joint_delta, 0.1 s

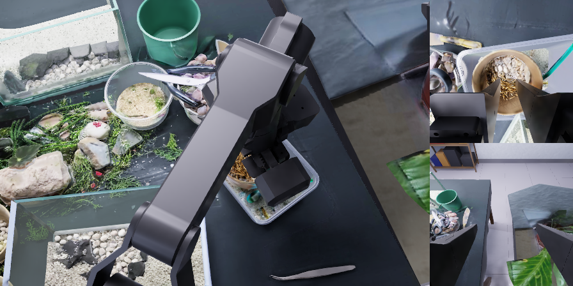R joints 1 70 73 -43 1 1, 355 -307 280, 77 0 -64, -1 -100 0, 86. L joints -47 140 133 -76 0 35, 341 -55 73, 8 -9 -99, -99 -14 -6, 22. Camera 90 96 718, 40 -15 -91, -35 -94 0

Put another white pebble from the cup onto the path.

R500500500500500500501 L500512490512501496499
